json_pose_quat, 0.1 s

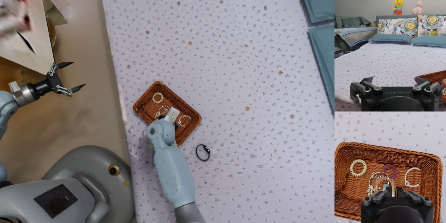R 550 -59 61, 28 9 -95, 21 -98 -3, 10. L 419 325 248, 92 -27 -29, -29 -96 0, 104. Camera 453 -126 1166, 10 9 -99, 68 -73 0
{"right": {"position": [0.550, -0.059, 0.061], "rotation": [0.031, -0.983, -0.101, -0.147], "gripper": 0.010}, "left": {"position": [0.419, 0.325, 0.248], "rotation": [0.085, 0.794, -0.118, 0.590], "gripper": 0.104}}

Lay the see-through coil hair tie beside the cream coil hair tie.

{"right": {"position": [0.548, -0.059, 0.059], "rotation": [0.031, -0.984, -0.102, -0.145], "gripper": 0.000}}
